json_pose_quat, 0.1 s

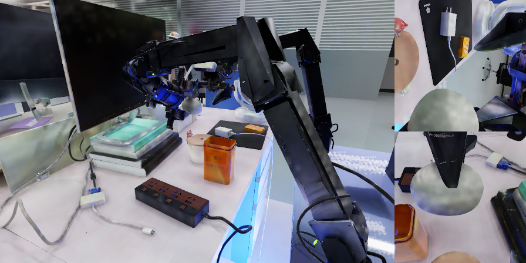R 393 -33 213, 10 86 -50, 99 -11 -1, 86. L 402 46 214, -7 -88 -47, -2 -47 88, 40. Camera 109 639 377, 39 -85 -35, -91 -41 0
{"right": {"position": [0.393, -0.033, 0.213], "rotation": [0.336, -0.646, -0.575, -0.373], "gripper": 0.086}, "left": {"position": [0.402, 0.046, 0.214], "rotation": [0.516, 0.856, -0.029, -0.025], "gripper": 0.040}}

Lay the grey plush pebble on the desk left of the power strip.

{"right": {"position": [0.377, -0.064, 0.212], "rotation": [0.279, -0.682, -0.604, -0.304], "gripper": 0.087}, "left": {"position": [0.395, 0.100, 0.219], "rotation": [0.494, 0.867, 0.060, 0.005], "gripper": 0.020}}
